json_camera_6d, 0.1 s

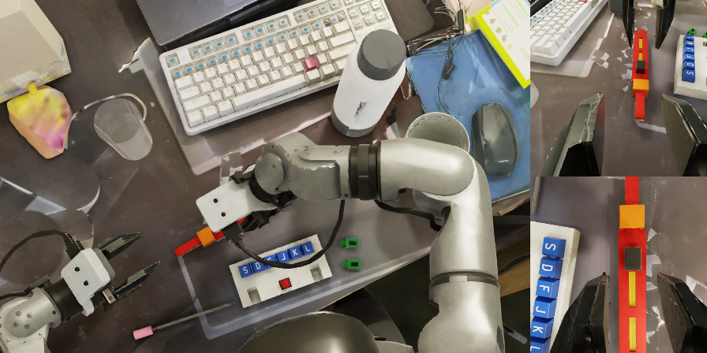R -38 54 929, -38 42 82, -50 -84 19, 33. L -163 101 879, 76 -45 47, 58 80 -16, 40. Camera 984, 0 -20 -98
{"right": {"position": [-0.038, 0.054, 0.929], "rotation": [-0.775, 0.341, -0.532, -0.504, -0.842, 0.193], "gripper": 0.033}, "left": {"position": [-0.163, 0.101, 0.879], "rotation": [0.306, -0.391, -0.868, 0.577, 0.801, -0.158], "gripper": 0.040}}

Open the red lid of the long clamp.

{"right": {"position": [-0.041, 0.053, 0.925], "rotation": [-0.763, 0.345, -0.546, -0.509, -0.842, 0.180], "gripper": 0.034}, "left": {"position": [-0.139, 0.106, 0.903], "rotation": [0.360, -0.409, -0.839, 0.519, 0.835, -0.184], "gripper": 0.040}}
